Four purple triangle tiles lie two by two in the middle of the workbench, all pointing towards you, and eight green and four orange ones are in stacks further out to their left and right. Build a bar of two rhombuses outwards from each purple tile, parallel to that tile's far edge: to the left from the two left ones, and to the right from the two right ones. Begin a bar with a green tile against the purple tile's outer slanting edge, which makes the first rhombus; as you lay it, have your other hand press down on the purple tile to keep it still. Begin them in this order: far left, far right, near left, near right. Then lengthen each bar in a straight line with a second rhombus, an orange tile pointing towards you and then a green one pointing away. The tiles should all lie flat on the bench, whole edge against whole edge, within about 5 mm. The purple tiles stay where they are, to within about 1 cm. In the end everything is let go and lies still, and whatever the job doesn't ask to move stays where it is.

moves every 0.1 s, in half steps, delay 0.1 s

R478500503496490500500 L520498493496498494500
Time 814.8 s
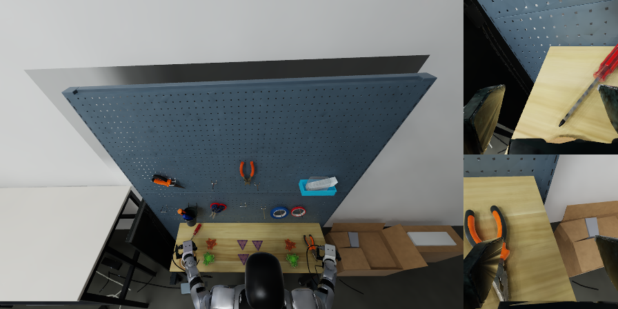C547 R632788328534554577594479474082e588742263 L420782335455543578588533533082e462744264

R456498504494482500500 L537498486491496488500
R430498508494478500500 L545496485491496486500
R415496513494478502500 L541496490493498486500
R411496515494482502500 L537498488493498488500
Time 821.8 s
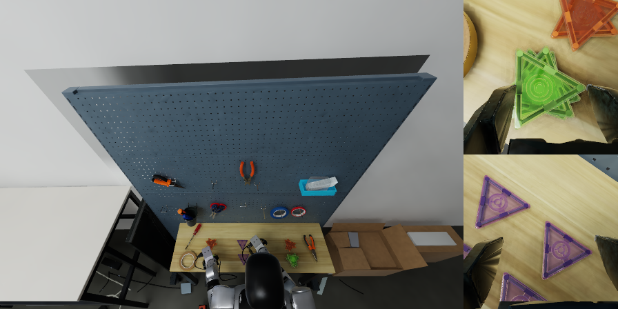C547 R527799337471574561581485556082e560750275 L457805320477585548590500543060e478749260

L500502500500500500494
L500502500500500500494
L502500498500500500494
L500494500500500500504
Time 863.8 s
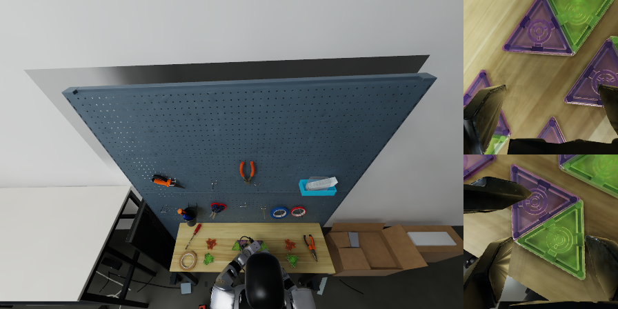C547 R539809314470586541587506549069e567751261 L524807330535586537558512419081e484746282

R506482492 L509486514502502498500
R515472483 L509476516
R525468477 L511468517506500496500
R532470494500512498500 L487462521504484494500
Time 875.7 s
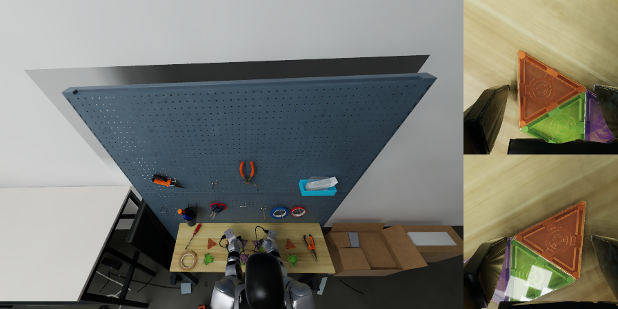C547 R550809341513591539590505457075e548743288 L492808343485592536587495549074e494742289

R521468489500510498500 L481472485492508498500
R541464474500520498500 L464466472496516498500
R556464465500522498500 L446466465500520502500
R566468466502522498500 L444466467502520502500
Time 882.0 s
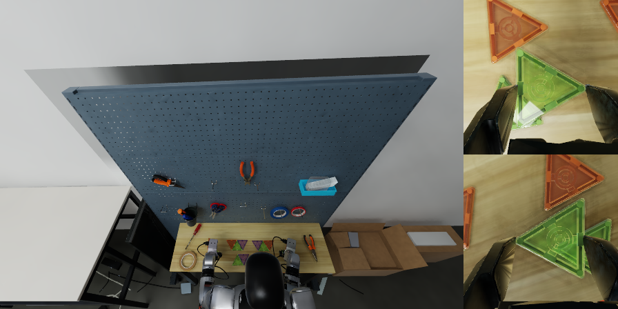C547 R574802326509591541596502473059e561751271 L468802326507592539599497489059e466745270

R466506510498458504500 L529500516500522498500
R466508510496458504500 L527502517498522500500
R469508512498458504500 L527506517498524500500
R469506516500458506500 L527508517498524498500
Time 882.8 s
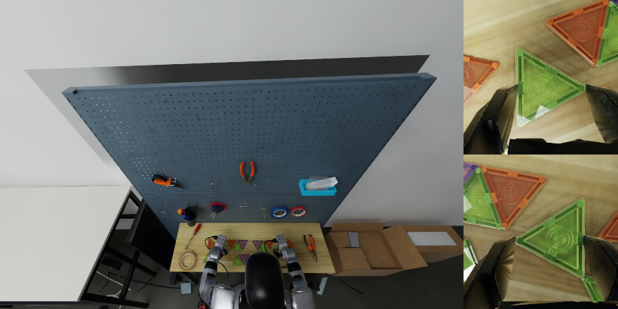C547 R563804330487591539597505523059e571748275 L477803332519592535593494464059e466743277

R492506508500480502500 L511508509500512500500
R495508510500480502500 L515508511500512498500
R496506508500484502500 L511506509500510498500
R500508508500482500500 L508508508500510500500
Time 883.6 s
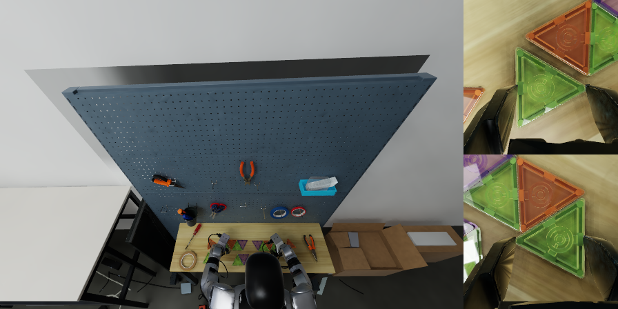C547 R558807331474591531586507550059e574745280 L481807334525592531587494450059e468742282

R510498505
R510496507502504500490 L498498504
R511496509502504500504 L500496506
R510496507 L500496506
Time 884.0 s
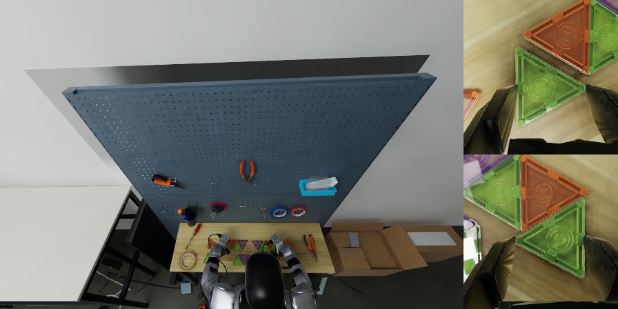C547 R558808331474591531585507552059e574745281 L482807334525592530586493449059e468742283

R510496507 L498496504
R506496506502502500490
R504498502
R502498502500500500504
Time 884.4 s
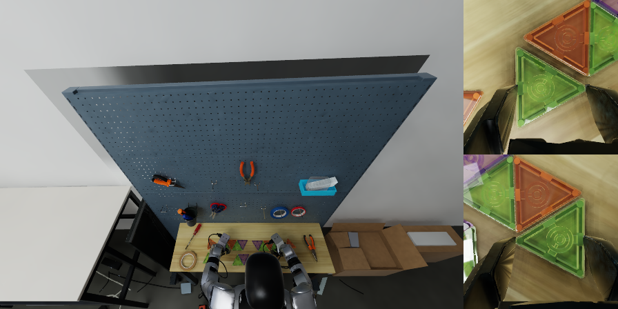C547 R559807332474591532586507550059e574745281 L482807334526592531586493449059e468742283

hold
hold
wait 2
R502508500 L506508502
R504514502500502498500 L510514503
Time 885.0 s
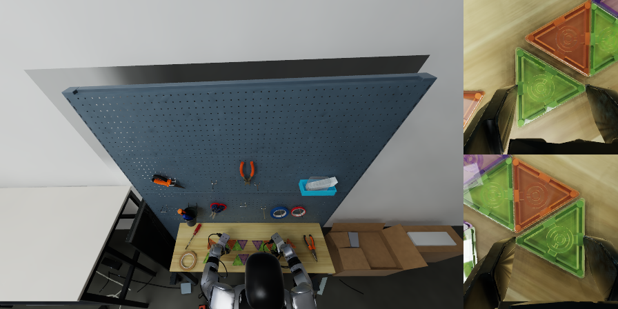C547 R559807332474591532586507550059e574745281 L481807334526592531586493449059e468742283

R500512504 L510514503
R492508504 L508510502
R488504505 L508506502
R488502505 L510504503
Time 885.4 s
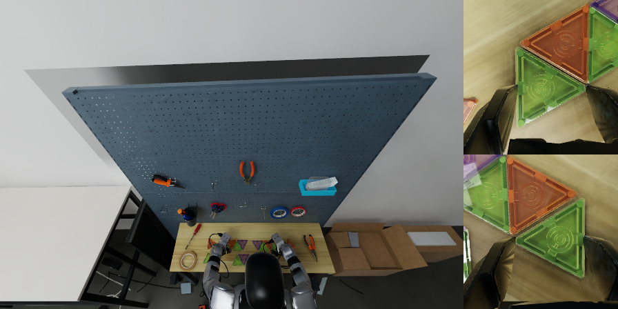C547 R559809333475591532587506550059e573745282 L483808335526591531586492450059e470742284

R490502503 L508502502
R494502500500500500490 L504502500
R496502498500500500504 L502502498
R496502498 L504502498
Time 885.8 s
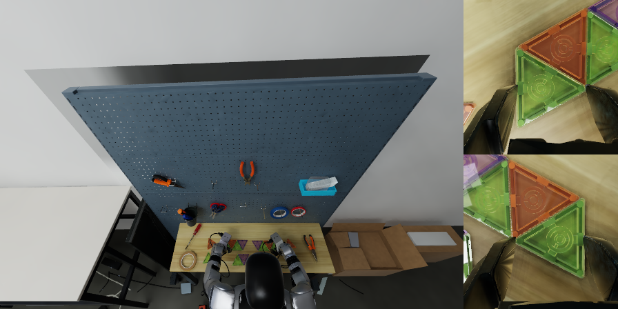C547 R559809333475591532587506549059e573745283 L484808336526591531586492450059e470742285

R494502498500500500506 L502502498500500502506
R494502498 L502502498
L502502498
L502504496
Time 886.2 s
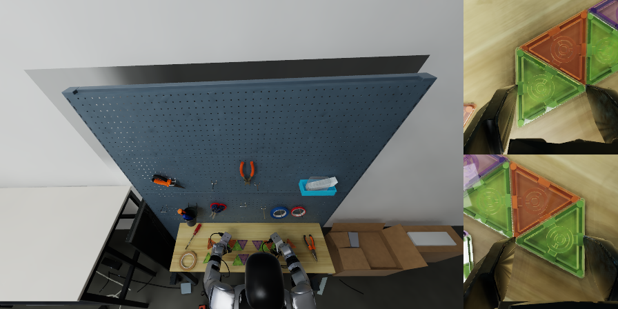C547 R558809334475591532587506549059e572745283 L484808336526591531586493450059e470742285

L502504498
R500502498500500500516 L500502498498500500517
R500500498500500500516 L498502498498500500517
R500500498500500500510 L500500500500500500510
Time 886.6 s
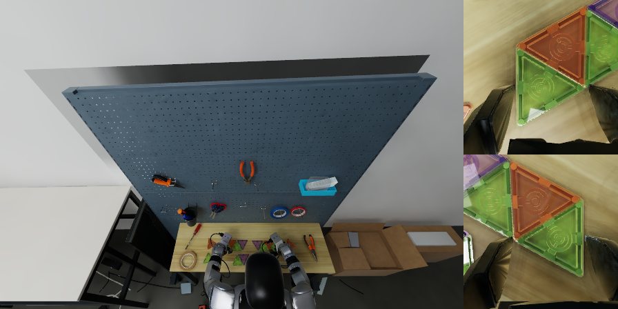C547 R558809333475591532587506549069e572745283 L484808335525592531586493450069e471742285

hold
L500498504
hold
hold
R500492500 L500490500
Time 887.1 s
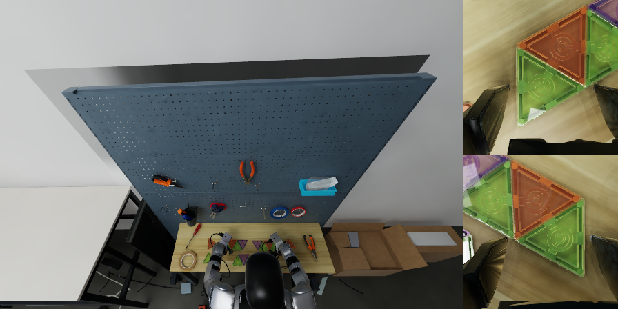C547 R558809333475591532587506549074e573745282 L484808335525592531586493450074e470742284

R500482500 L500482500
R524468505502496500500 L478468505502484500500
R548460507502494498500 L455462511504470502500
R565466508502492498500 L435468516504460500500
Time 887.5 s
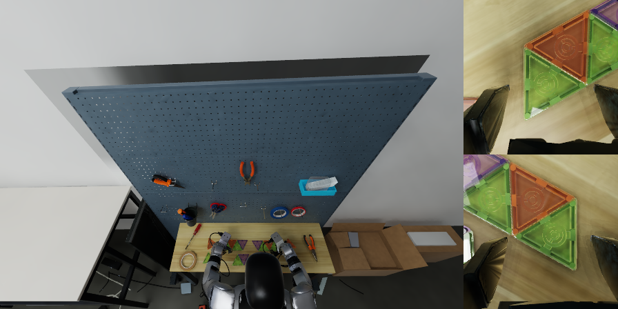C547 R561805334476591533586504551074e575744282 L482805336522592533588495453074e469742283

R560478507500490500500 L431476518506460500500
R540490506500494502500 L449488511504472500500
R536498508500496502500 L452500507502476500500
R537502510502496502500 L454506507502478502500
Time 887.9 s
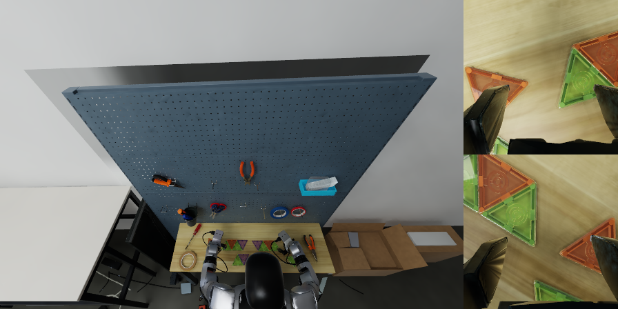C547 R571802334476592532584503555074e581741282 L472801339515591539596497471074e467742282

R545502512 L452506509502478502500
R538502508502496500500 L460502510502480502500
R534504506 L468506508502482500500
R528506506502496498500 L474508503502484500500
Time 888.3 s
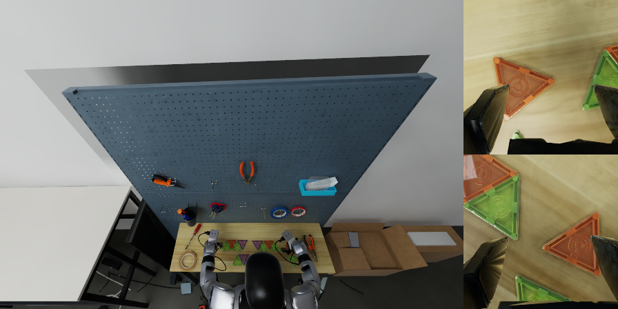C547 R576803335474591532582503557074e582739283 L465802340508591541598499483074e466741283

R524506507 L480510503502486500500
R522506505502498498500 L486508505502486500500
R520506505 L486508505502486500500
R520506505502498498500 L486508503502486500500
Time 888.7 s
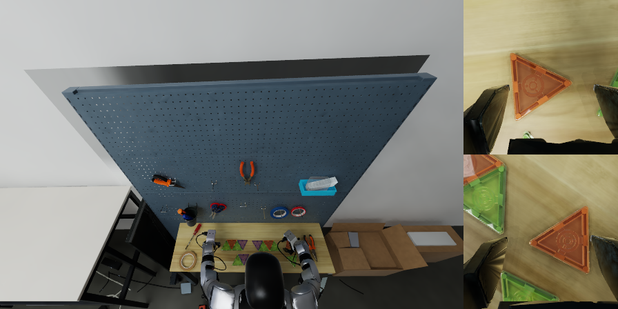C547 R580805336475591532581502558074e582738285 L461804341504590543600500491074e467741284

R516504505 L488508503502490500500
R508502502 L494504500500494500500
R504500502
R502498504
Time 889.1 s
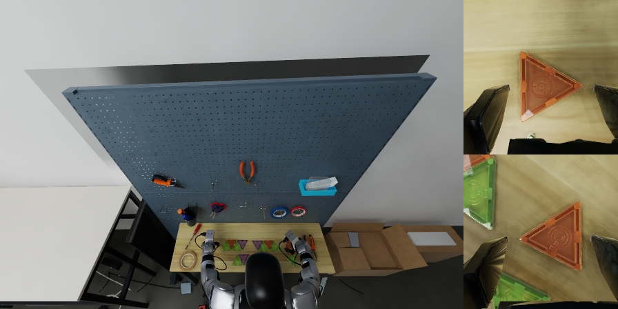C547 R582805336475591532581501559074e582738286 L459805341501590544600501496074e468741285

R502498504
R502498502
R502498502
hold
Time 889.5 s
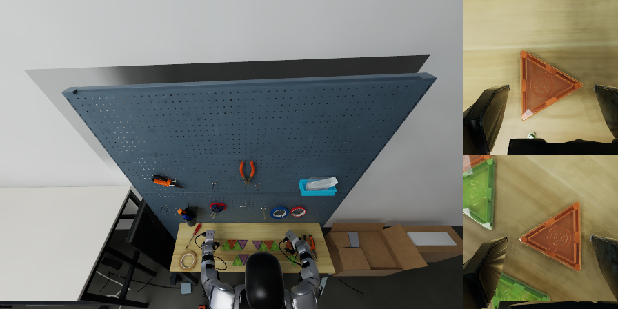C547 R582805336475591532581501559074e582738286 L459805341501590543600501496074e468741285

hold
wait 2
R502508500500498500500 L500510502
R504520500502496500500 L500522502502498500500
R504524498 L498526500
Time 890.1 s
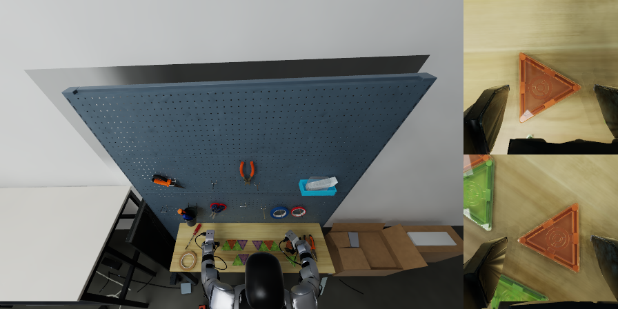C547 R583806337475591533580501559074e581737288 L460806342501590545600500498074e468740286

R502524494 L498526494
R502516492 L496516494
R501512490 L498510494
R502506494498500498495 L498504496498502500495
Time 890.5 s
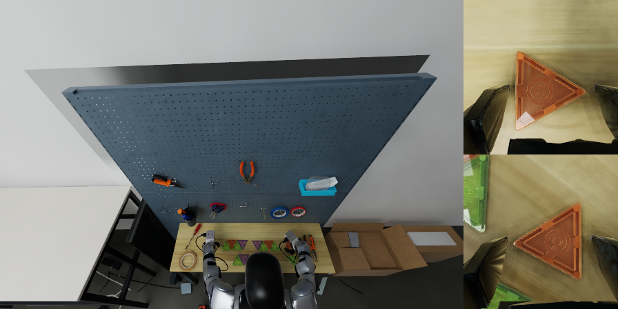C547 R582809337474591533580501560074e577736291 L460809342501589545600500499074e470740288

R502506494498500498495 L500502498498502500495
R500504494 L498502496
L496502496
L496502498
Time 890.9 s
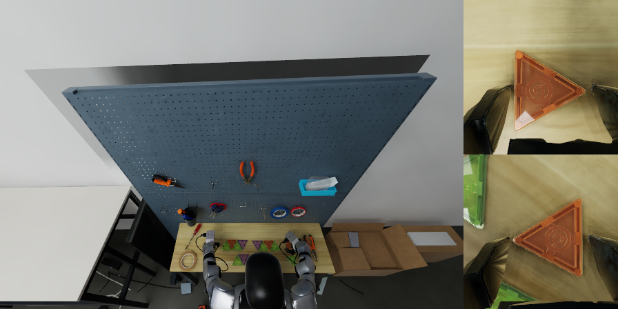C547 R582809337475591533580501560070e577736291 L460809342501590544600499498071e470739289

R504502498
R504502498498500500482 L498500498500500500482
R502502498498500500482 L500498500500500500482
R496500500500498500491 L500498502500500500490
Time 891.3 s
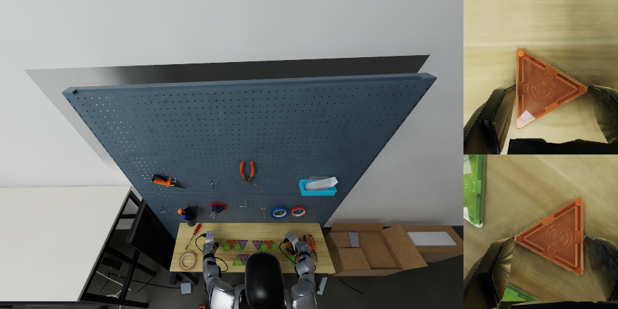C547 R583809336475591532580500560061e577736292 L459809341501590544600500498061e470739289

R496500500500498500493 L500500500500500500493
R498500500500500500493 L498500500500500500494
R502500498500502500493 L500500500500500500494
R504494500 L500494502500500500504
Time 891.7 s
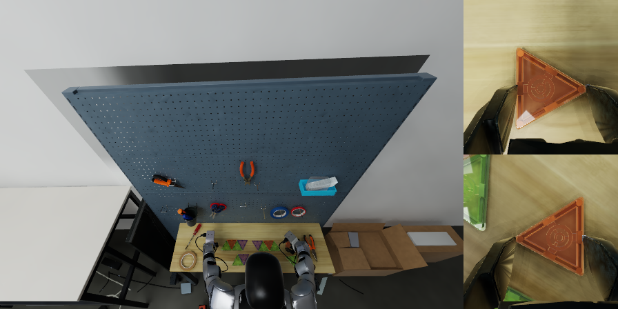C547 R582809337475591532579501561059e577736291 L459809342501590544600500498059e469739289

R504488504 L500488504
R490482501500492502490 L510482497500516500490
R474478495500482504490 L519480487500532500504
R465478488500474504504 L531480482500544498500
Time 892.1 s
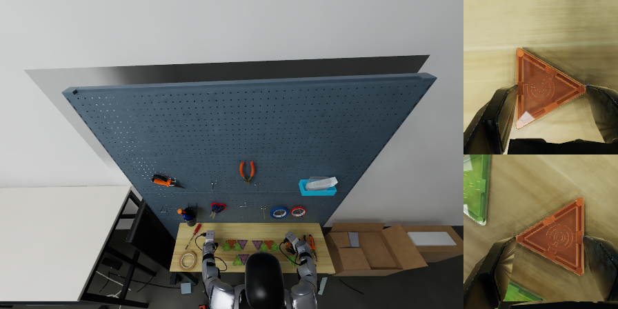C547 R583808336475592531578500563059e580737288 L460807341503590543600500493059e468740287

R459478490500472504500 L539482484502546496500
R459482488500472504500 L539486482502546498500
R461486486500474502500 L537488478500546498500
R465488484500474502500 L537490480500546498500
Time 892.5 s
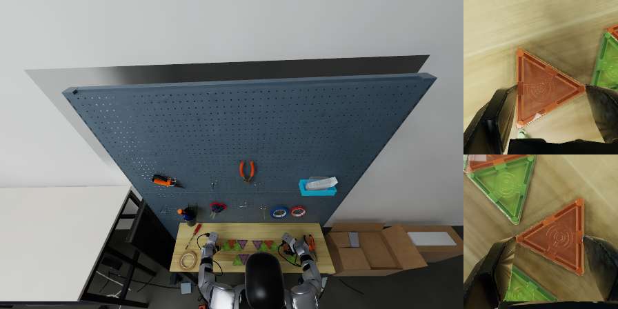C547 R575805332467591524565503576059e584738283 L466804337518590540593498463059e464741281

R465488484500474500500 L537492478500546498500
R465490484500472500490 L537496476500546498500
R465494484500472502504 L535496474500546498500
R467496484500472502500 L535498476500546498500
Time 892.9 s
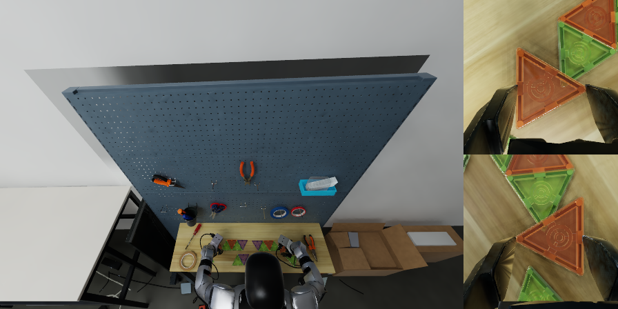C547 R570804329464591518553504585059e585739282 L472803333528590534581497442059e462740279

R465496482500472502490 L535500474500546498500
R465496482500474502490 L535502474500544498500
R465498482500474502504 L533500474500544498500
R467500482502474502500 L533502474498544498500
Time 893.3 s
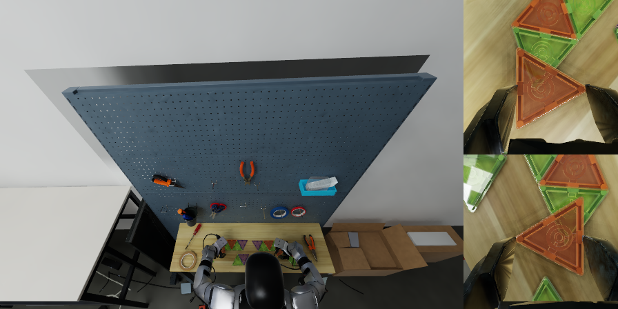C547 R564804326460591511539506592059e585739281 L478803329537589524562495422059e461739279

R465502482500472500500 L533502476500546498500
R463504482500472502500 L531506476500544500500
R463506484500474502490 L527510475498542500500
R472500494502482504504 L517506483498528500500
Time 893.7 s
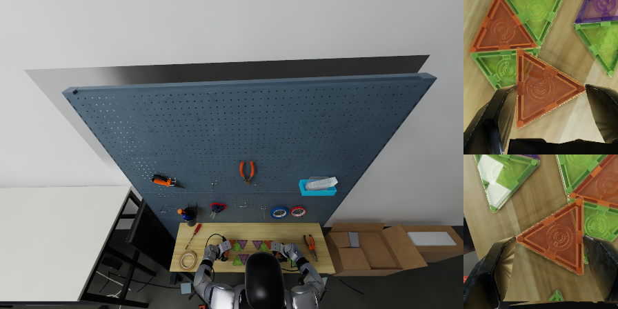C547 R559805322460591503523507597059e584739281 L484804324544589512538494408059e461739280

R478500495502484502500 L515508485498524500500
R480502495502486502500 L515508485498522498500
R478502497502486502490 L515508487500522498500
R480502497500488502490 L513508489500518498500
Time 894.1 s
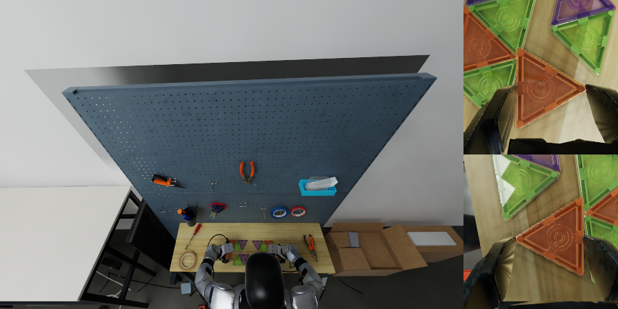C547 R555806320459591499513507599059e583740281 L486805322545589504522494403059e462739282

R484504499500486502504 L514508491500520500500
R484506497500486502500 L512508491498524500500
R484506497500484502500 L511510489498526500500
R486504497500488502490 L507508490498520498500
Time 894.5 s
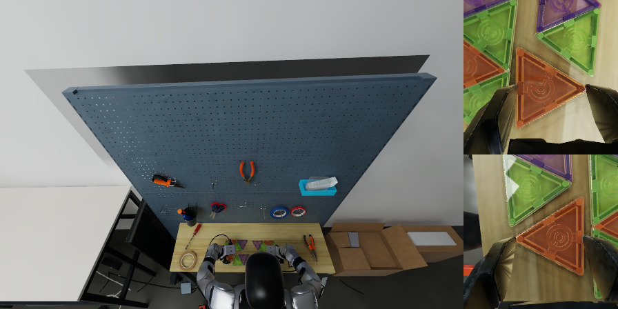C547 R553807318459591495505507600059e582740283 L489806321545589498508494401059e464739284

R490500501502494502504 L504506492498510498500
R494498502 L502502496
R494496504
R494496504502500502490
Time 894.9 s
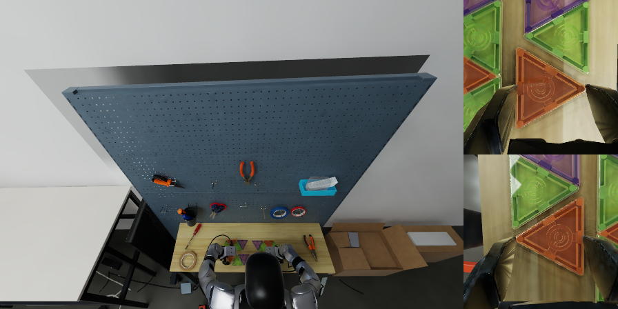C547 R552808318459591493501508600059e581740283 L489807319545589494501493400059e465739286

R494496504
R496498502500500502504
R496498502
hold
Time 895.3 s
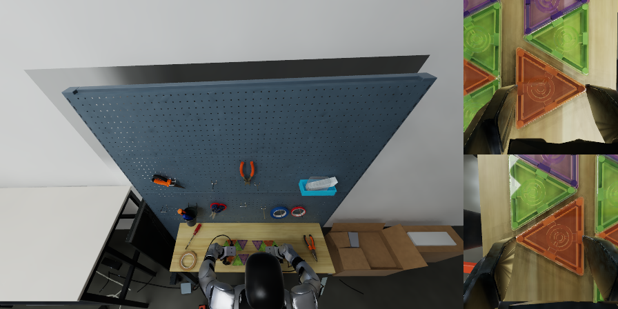C547 R552807318459591494500507600059e581740283 L489807319545589494501493400059e465739286

hold
hold
hold
R500504500 L506506498
R500508502502502500500 L510512497502498502500
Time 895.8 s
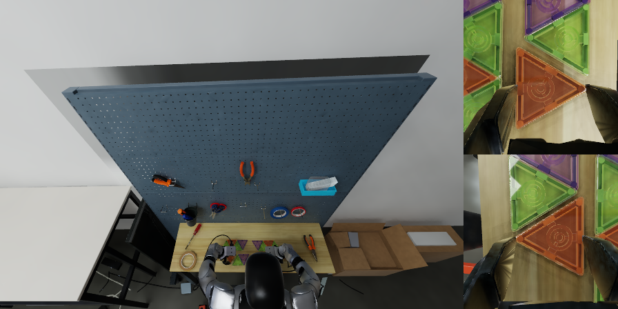C547 R551807318459591493500507600059e581740283 L489807319545589494501493400059e465739286

R498508500502502500490 L510510495
R496504498502500500504 L508508494
R494502494 L510504491
R494502492500500500490 L508502494
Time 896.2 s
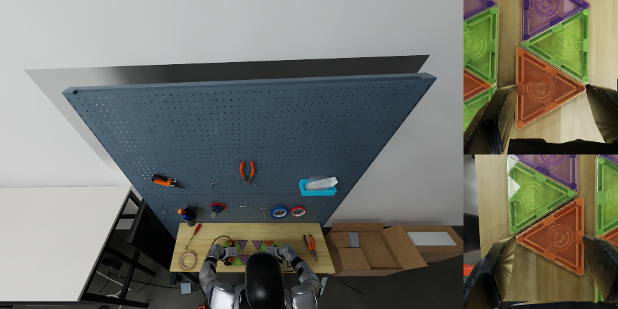C547 R551808318458591494501507600059e580741283 L491808319545589495502493400059e466740285

R494502494 L506502494
R496502496500500498504 L504502496
R498502496 L500502496
R500502496 L502502496
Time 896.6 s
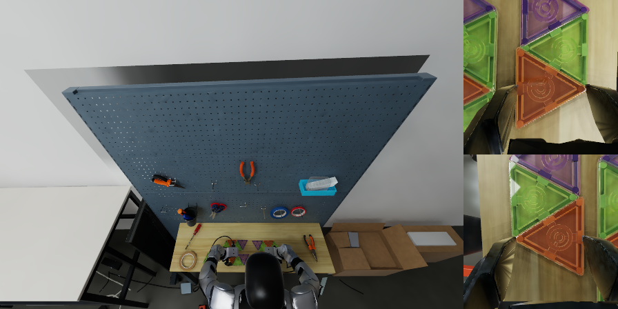C547 R550808318458591494501507600059e580741283 L492808318545589495503493400059e466740285

R500502496500498500506 L502502496500502500506
R500504496 L500502496
R500504496
R502502498
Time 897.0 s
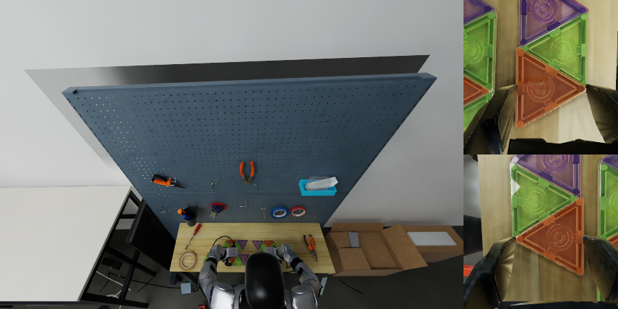C547 R550808318458591494501507600059e580741283 L492808318545589495502493400059e466740285

hold
R502500498500500500514 L500500500500500500517
R500500498500500500507 L500500500500500500517
R500500500 L500500500500500500510
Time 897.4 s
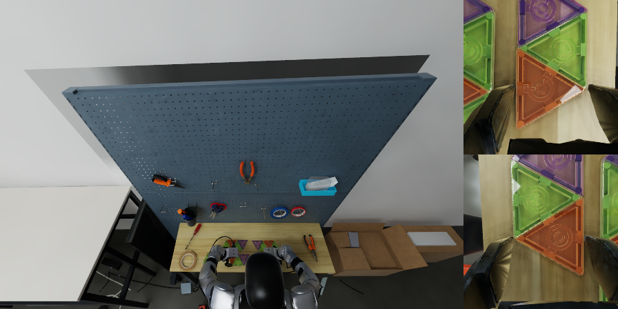C547 R550808317458591494501507600066e580741283 L492808318545589495502493400069e466740285

hold
hold
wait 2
R502490502 L500492500
R502482502 L500482500
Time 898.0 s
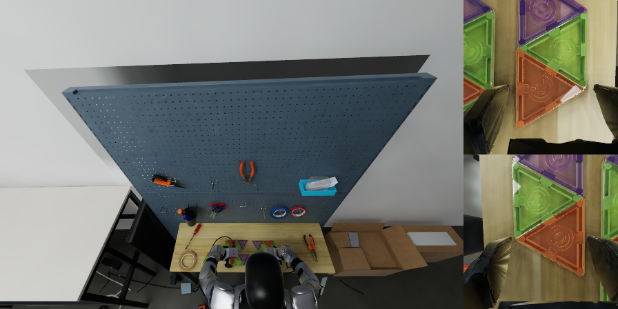C547 R550808317459591494501507600067e581741282 L492808318545589495502493400075e465740284

R514474499502498498512 L482474503500484500500
R528472494502496498512 L464470504502468500500
R538474494502494496507 L452470507502456500500
R540478496502494496500 L453472513504454500500
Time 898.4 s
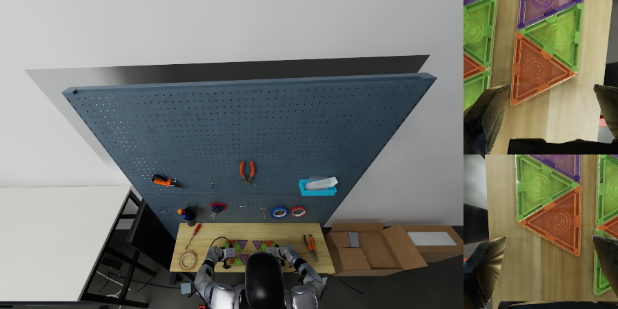C547 R554805317461592495499505600077e584739281 L487805316543590499512493401075e461739280

R540484496502494496500 L449476517504454500500
R544488496502494498500 L445480515504454500500
R546492495502494498500 L441486513504452502500
R548494495502494496500 L441488511504452502500
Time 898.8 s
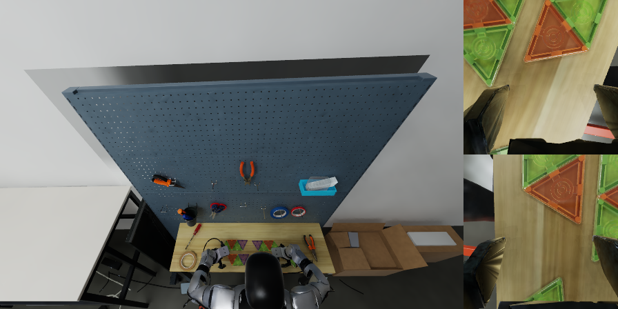C547 R563802316465593495495504600078e589736279 L478803317541591511538494408075e456737274

R550498493502494496500 L439492511504454502500
R552500493502494496500 L437494511502454502500
R554504493502494496500 L434498510502454504500
R552506495502496496500 L434502506500454504500
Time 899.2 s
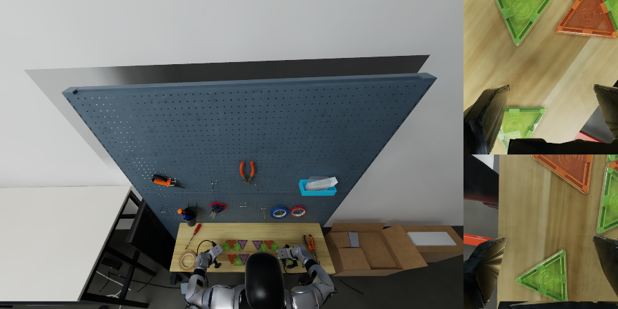C547 R571802315468594494491503600078e591734278 L469802318535591523561496421075e454737269

R536504496 L452500505500468502500
R532504498502498496500 L460502502500472500500
R532506498 L462506500500474502500
R534508498502498494500 L462508500500472502500
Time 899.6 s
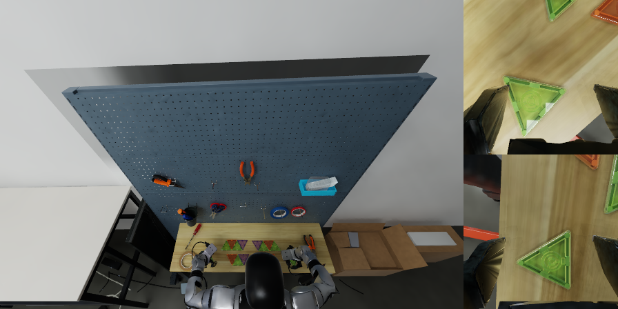C547 R577803314469595494489502599078e592733278 L461802319528591530575498434075e454737268

R530506500 L468506500500476502500
R524504501 L472506498498478500500
R520506499502498496500 L474506497498480500500
R516506499 L476508497498480500500
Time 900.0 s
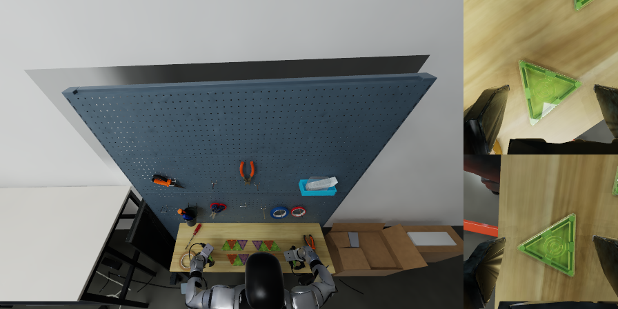C547 R581804314471596495487502599078e592733279 L456804319523592533583499444075e454737268

R516506499 L478506501500480502500
R518506499502498498500 L478506501500478502500
R510506499 L484502501500484500500
R506502500 L490500499500492500500
